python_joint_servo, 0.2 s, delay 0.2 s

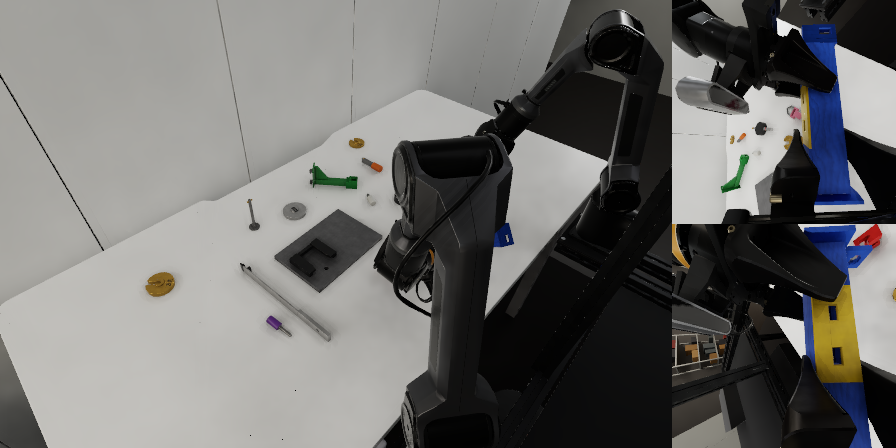R joints 21 106 -37 63 52 -71, 168 -71 92, -29 69 -66, 49 -49 -72, 34. L joints -39 111 -31 49 -47 41, 204 -15 93, 15 -83 -53, -65 32 -69, 49. Camera -30 517 686, 50 -52 -69, -72 -69 0
right.servo_j([0.368, 1.843, -0.644, 1.095, 0.909, -1.233])
right.gripper.move(0.034)
left.servo_j([-0.687, 1.930, -0.542, 0.861, -0.813, 0.719])
left.gripper.move(0.049)

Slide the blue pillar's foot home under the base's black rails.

right.servo_j([0.368, 1.842, -0.642, 1.095, 0.917, -1.239])
right.gripper.move(0.000)
left.servo_j([-0.633, 1.867, -0.491, 0.940, -0.804, 0.685])
